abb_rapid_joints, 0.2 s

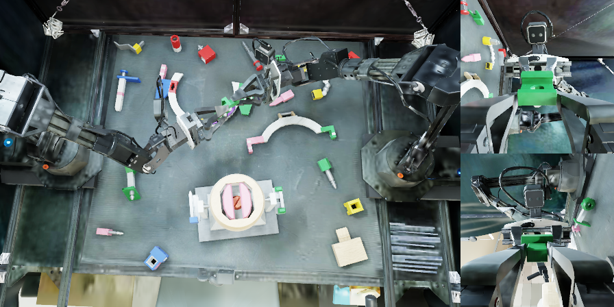R joints -38 15 34 115 71 -52, 107 -4 209, -39 92 1, -2 0 -100, 22. L joints -12 7 46 -57 -67 -59, 71 18 210, 62 -79 -1, 0 -1 100, 40. Camera -254 -10 1008, 27 1 -96, 4 -100 0
T_ROB_R: MoveAbsJ [-37.8,14.6,34.1,114.5,71.3,-51.9], vmax, fine, tool0;
T_ROB_R: g_MoveTo 21.6;
T_ROB_L: MoveAbsJ [-12.2,7.1,45.6,-57.1,-67.3,-58.6], vmax, fine, tool0;
T_ROB_L: g_MoveTo 39.6;

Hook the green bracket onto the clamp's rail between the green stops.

T_ROB_R: MoveAbsJ [-37.8,14.5,34.1,114.5,71.2,-51.8], vmax, fine, tool0;
T_ROB_R: g_MoveTo 0.0;
T_ROB_L: g_MoveTo 0.0;
